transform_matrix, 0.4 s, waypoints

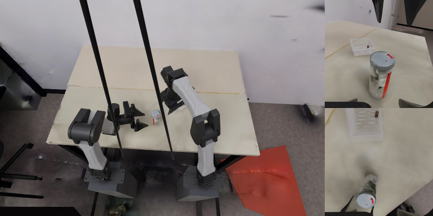R 329 -36 183, 6 4 -100, -76 -65 -7, 70. L 312 78 60, 33 -92 -23, -93 -36 10, 74. Camera -127 -39 996, 49 2 -87, 5 -100 1
right matrix: 0.653 -0.756 0.057 0.329 -0.758 -0.652 0.035 -0.036 0.011 -0.066 -0.998 0.183; gripper: 0.070
left matrix: 0.169 -0.929 0.330 0.312 -0.178 -0.358 -0.917 0.078 0.969 0.096 -0.226 0.060; gripper: 0.074

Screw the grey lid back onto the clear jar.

right matrix: 0.654 -0.754 0.055 0.328 -0.756 -0.653 0.034 -0.037 0.010 -0.064 -0.998 0.183
left matrix: 0.098 -0.926 0.364 0.324 -0.187 -0.376 -0.907 0.083 0.977 0.021 -0.210 0.074
